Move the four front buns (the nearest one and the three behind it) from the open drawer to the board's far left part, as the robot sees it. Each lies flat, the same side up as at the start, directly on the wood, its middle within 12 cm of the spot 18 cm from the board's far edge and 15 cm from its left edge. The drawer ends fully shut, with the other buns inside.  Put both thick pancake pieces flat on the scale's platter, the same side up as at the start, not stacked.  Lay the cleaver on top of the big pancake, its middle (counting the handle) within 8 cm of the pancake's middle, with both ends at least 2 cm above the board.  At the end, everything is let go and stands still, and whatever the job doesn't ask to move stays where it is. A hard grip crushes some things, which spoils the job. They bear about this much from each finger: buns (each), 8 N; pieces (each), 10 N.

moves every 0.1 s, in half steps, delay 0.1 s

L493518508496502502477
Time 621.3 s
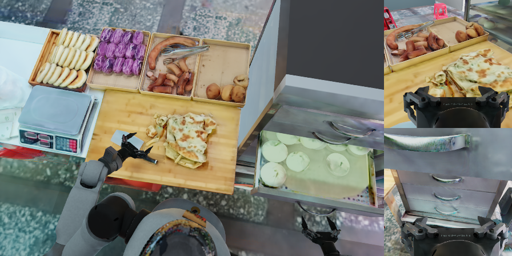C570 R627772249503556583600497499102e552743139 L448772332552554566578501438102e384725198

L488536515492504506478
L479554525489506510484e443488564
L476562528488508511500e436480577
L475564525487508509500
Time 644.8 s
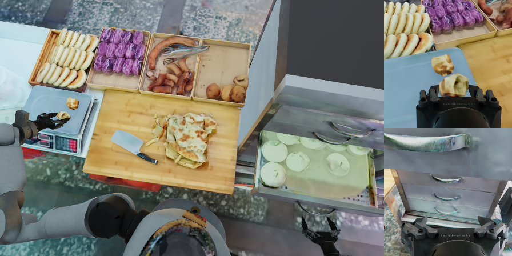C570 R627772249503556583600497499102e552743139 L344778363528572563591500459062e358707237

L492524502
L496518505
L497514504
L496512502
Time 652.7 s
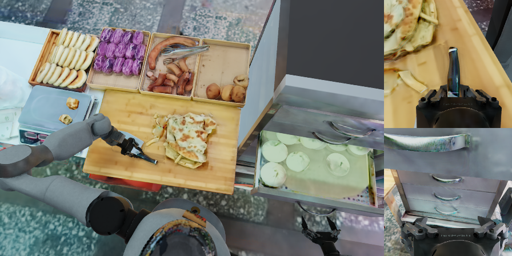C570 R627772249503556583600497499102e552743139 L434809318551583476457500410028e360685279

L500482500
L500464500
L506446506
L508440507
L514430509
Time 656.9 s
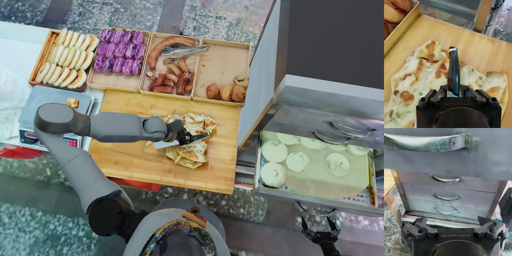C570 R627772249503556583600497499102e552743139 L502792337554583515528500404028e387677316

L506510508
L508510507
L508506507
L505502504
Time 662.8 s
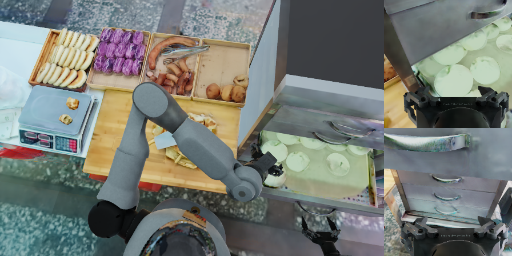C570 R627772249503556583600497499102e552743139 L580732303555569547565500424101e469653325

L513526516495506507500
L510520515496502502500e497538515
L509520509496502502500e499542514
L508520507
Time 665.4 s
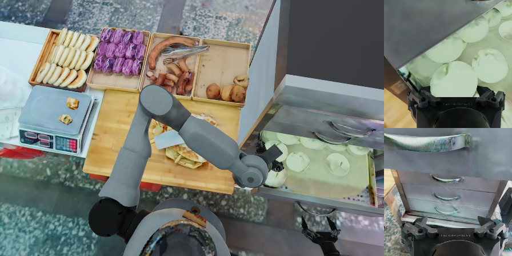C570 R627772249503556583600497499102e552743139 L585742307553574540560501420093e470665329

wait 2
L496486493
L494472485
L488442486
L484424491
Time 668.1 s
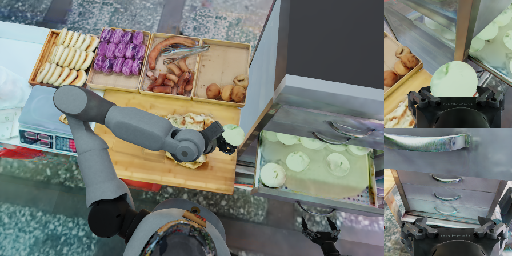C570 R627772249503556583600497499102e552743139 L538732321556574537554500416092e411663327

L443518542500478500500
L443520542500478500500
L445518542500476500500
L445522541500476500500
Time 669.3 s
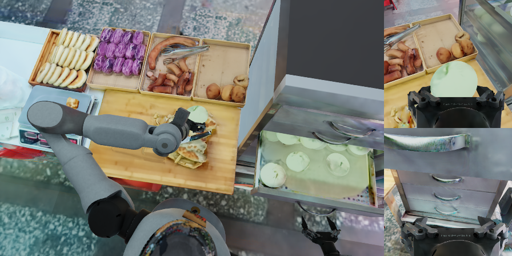C570 R627772249503556583600497499102e552743139 L504744348532574559587500452092e389672316

L441522538500480500500e472504476
L441522538500482500500
L440522536500482500500
L439524534499482498500
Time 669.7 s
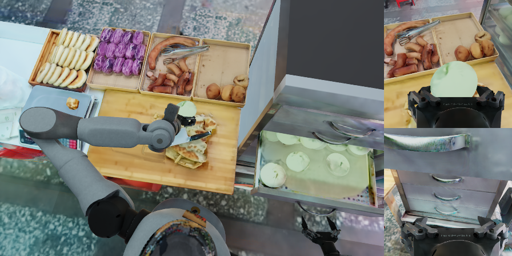C570 R627772249503556583600497499102e552743139 L494748355525574562593501463092e383673312

L438524533499484498500
L437524531500486500500
L438526528500488500500
L438528528500488500500
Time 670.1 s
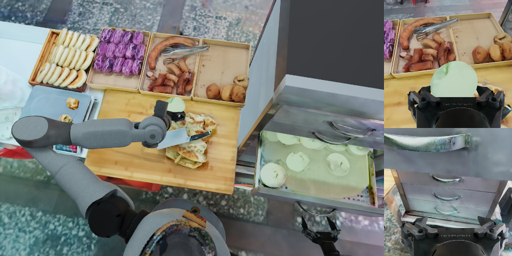C570 R627772249503556583600497499102e552743139 L480753363517574565597500474092e376678305

L437528526500488500500
L436528525498490501500
L435528523498490501500
L435526523500492500500
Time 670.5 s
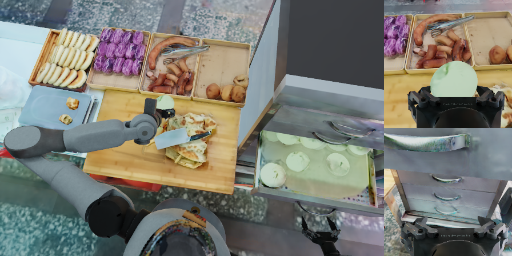C570 R627772249503556583600497499102e552743139 L467759368512574566598500481092e369682296

L433528519500494500500
L432530518500494500500
L434530517500494500500
L433530515
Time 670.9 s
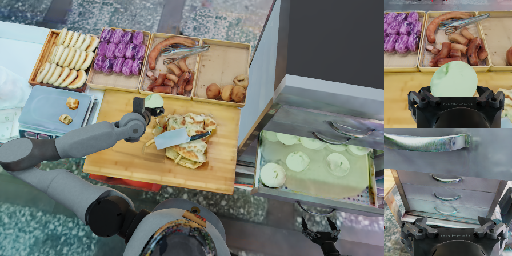C570 R627772249503556583600497499102e552743139 L454764372510574567599500485092e364685287

L431530516500496500500
L431530516
L433530515498496501500
L431530516498494501500
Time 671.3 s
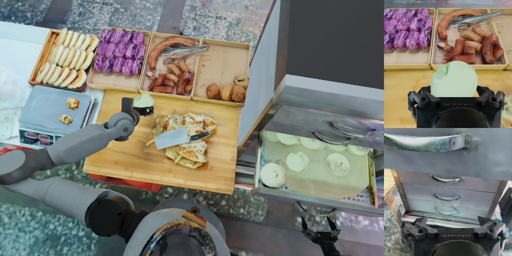C570 R627772249503556583600497499102e552743139 L441770376508574567599500487092e360688277

L431530516
L429530515
L429530515500496500500
L430530517
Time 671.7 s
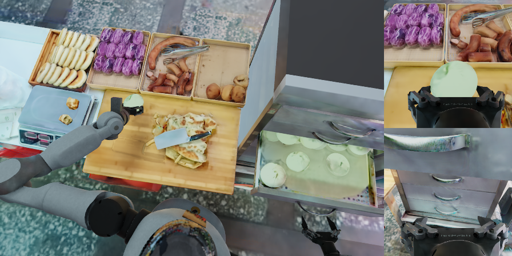C570 R627772249503556583600497499102e552743139 L429775378507574567599500489092e358689270

L431530516500494500500
L429530515
L431532516
L429534515500496500500
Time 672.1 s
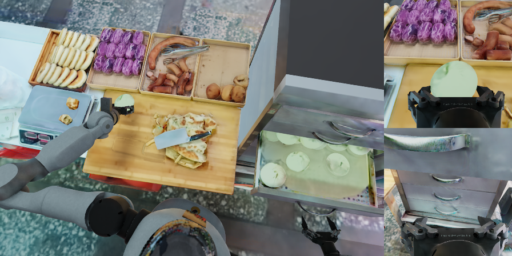C570 R627772249503556583600497499102e552743139 L414782382506574567600500491092e356689265

L431534514
L439544514500496500500
L447554512
L455554510
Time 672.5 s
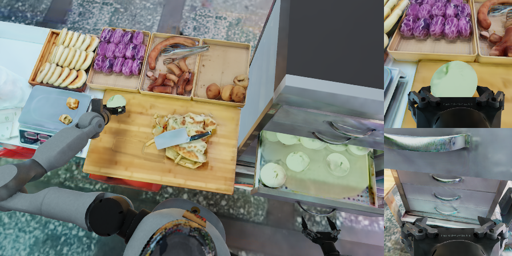C570 R627772249503556583600497499102e552743139 L403788384505574567600500493092e356689264

L470532507
L485530506500498500500
L498532505
L496534500
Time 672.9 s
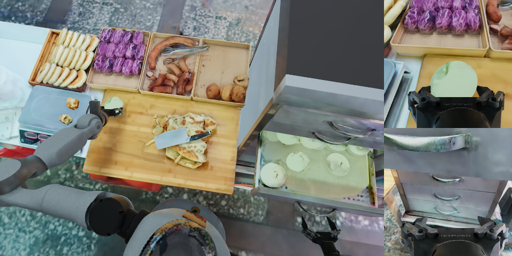C570 R627772249503556583600497499102e552743139 L398798385504574567600500494092e357688269

L494526501
L496522502
L499516503
L498514501
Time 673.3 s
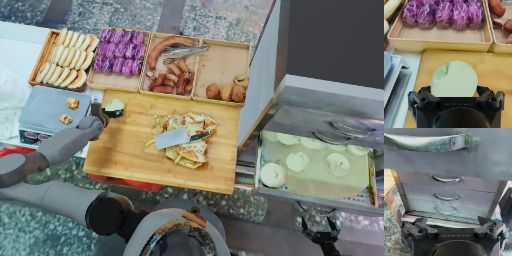C570 R627772249503556583600497499102e552743139 L397803385504574567600500494092e358687273

L499512503
L501512502
L501512502
L501510502
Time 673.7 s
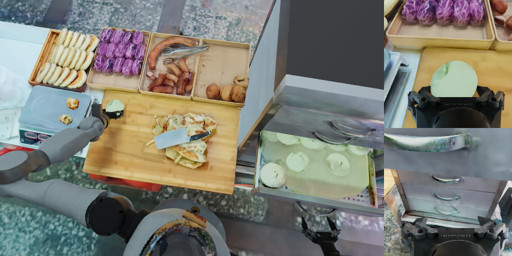C570 R627772249503556583600497499102e552743139 L396806385504574567600500494092e359687275

L501506502
hold
hold
hold
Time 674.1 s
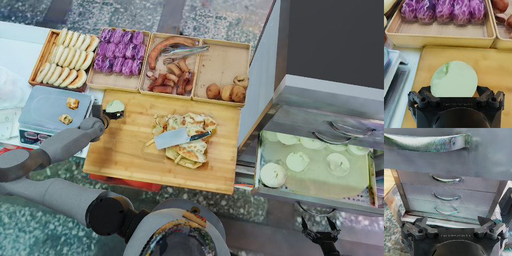C570 R627772249503556583600497499102e552743139 L396807385504574567600500494092e359686276

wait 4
L500498500500500500510
L500498500500500500510
L500500500500500500508
hold
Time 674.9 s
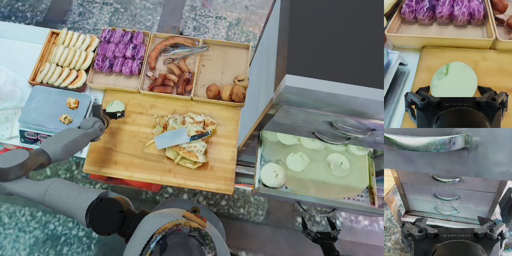C570 R627772249503556583600497499102e552743139 L396807386504574567600500494100e359686276

hold
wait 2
L499478494
L499454489
L512420485502502499500
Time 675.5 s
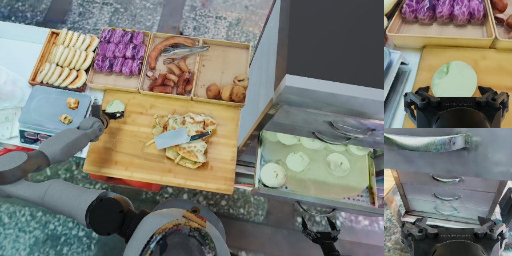C570 R627772249503556583600497499102e552743139 L396804384504575566600500494101e358687273

L528400481504508498500
L561404474507518496500
L587418472508526494500
L601432465507532492500
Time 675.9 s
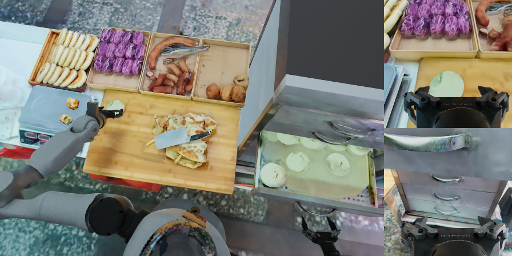C570 R627772249503556583600497499102e552743139 L403787380510573568599499486101e355689258

L599432468508532494500
L597434465506532494500
L598432466508534494500
L596434467508534494500
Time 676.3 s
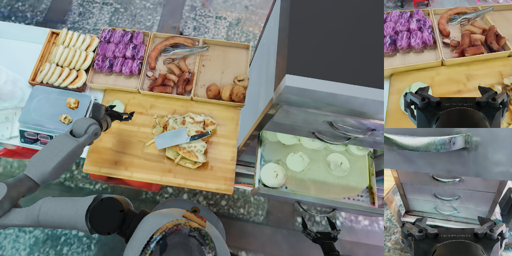C570 R627772249503556583600497499102e552743139 L423773372530569566593496463101e355689251

L595436466506534494500
L596434467508534494500
L593434467508534494500
L590436466508534494500
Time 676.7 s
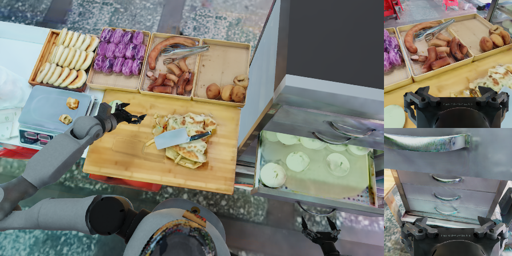C570 R627772249503556583600497499102e552743139 L442760365548564560581494441101e355688249

L594434468509534495500
L594434468509534495500
L596432467508534494500
L593434467508532494500
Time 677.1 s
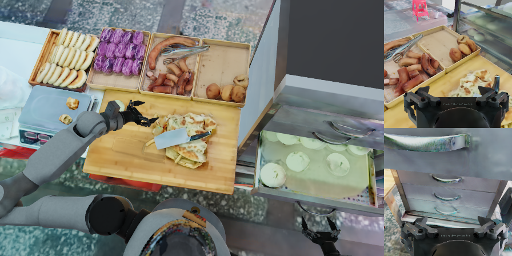C570 R627772249503556583600497499102e552743139 L461747357565558549564495423101e355688253

L593434467508532494500
L588438469509532495500
L579444474507528496500
L568454475505524497500
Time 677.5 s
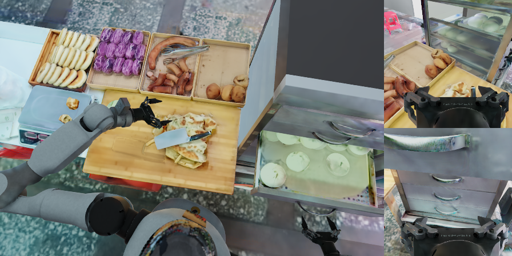C570 R627772249503556583600497499102e552743139 L479735350577553536545496411101e356688263

L562460476505522497500
L559466478504520498500
L561470474504518498500
L561474470504518498500
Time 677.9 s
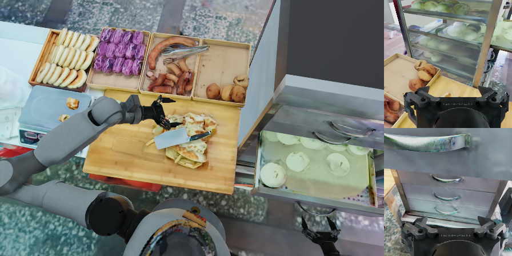C570 R627772249503556583600497499102e552743139 L490728345582551526531498405101e358687272

L562476467503518501500
L563480465503518501500
L563484465503518501500
L562488463501518502500
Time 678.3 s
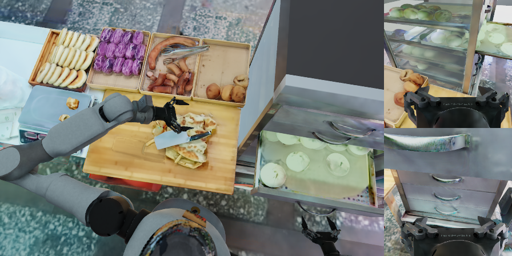C570 R627772249503556583600497499102e552743139 L504724338585551515518500402101e362685284

L561492461502516504500
L559496462502516504500
L559498458502516504500
L558500460500516504500
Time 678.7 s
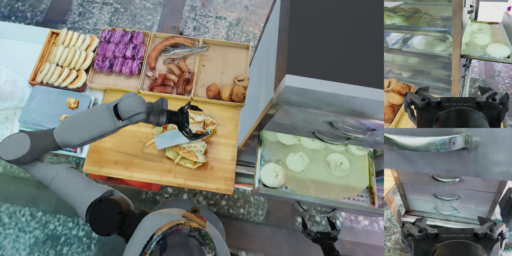C570 R627772249503556583600497499102e552743139 L516723329585553505506501400101e369683296

L559500458500516504500
L559500462500514504500
L558500460502514504500
L559500462502516504500
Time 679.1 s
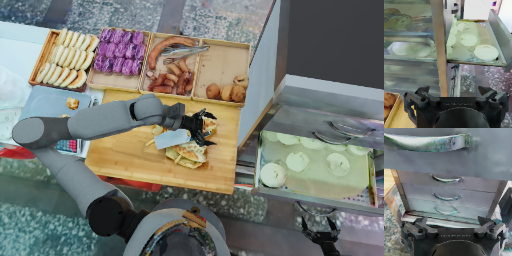C570 R627772249503556583600497499102e552743139 L528723321583555496494501400101e378679307

L558500460500516504500e559462552
L559500462500514504500e564454548
L557504463502514504500
L557504463502514504500
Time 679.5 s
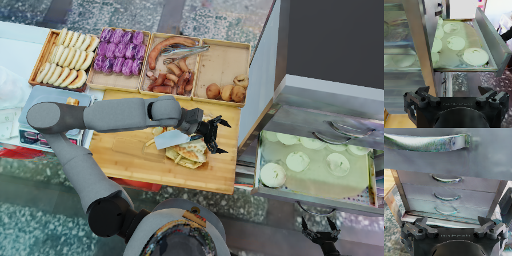C570 R627772249503556583600497499102e552743139 L539724312580558487483501401101e390673318

L559504462500514504500e573454536
L560504459500514504500e578446531
L556506464502514504500
L555510462501512502500
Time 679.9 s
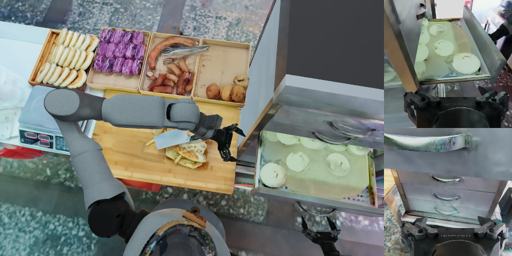C570 R627772249503556583600497499102e552743139 L551725303577560478473500404101e405665325

L557512458501512502500e577460518
L556512457501512502500e580454514
L548514466501508502500
L540516472500506500500
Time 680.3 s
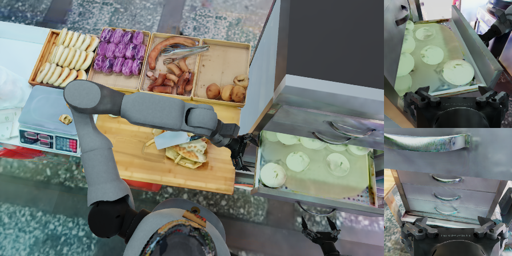C570 R627772249503556583600497499102e552743139 L562727294574562472464500407101e420658329

L533516476
L520506487e530472498
L515508490500502500500e526468493
L513514495
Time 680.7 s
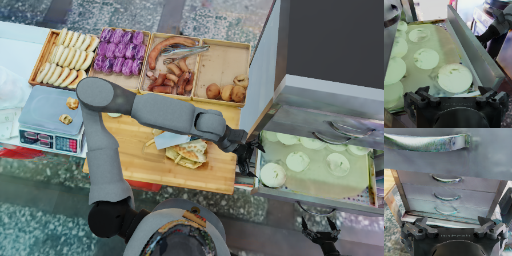C570 R627772249503556583600497499102e552743139 L567730289573561470462500408101e428656330

L512518493
L512514496
L510510497
L510510497e516486496
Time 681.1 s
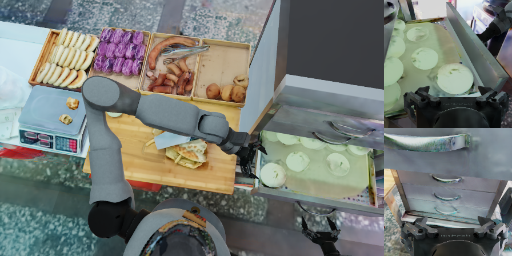C570 R627772249503556583600497499102e552743139 L569733288573562470461500408101e432655330

L509510495e516484496
L508508498500502500500
L508506498
L504504500
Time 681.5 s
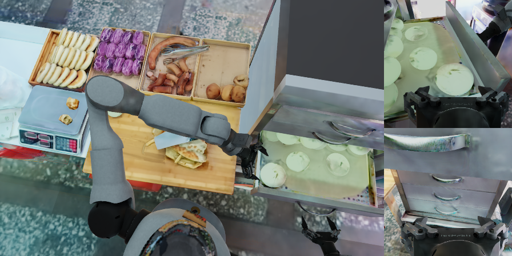C570 R627772249503556583600497499102e552743139 L571734287572562469461500408101e435653330

hold
hold
hold
L511514494505506504500
L515526490506512511500
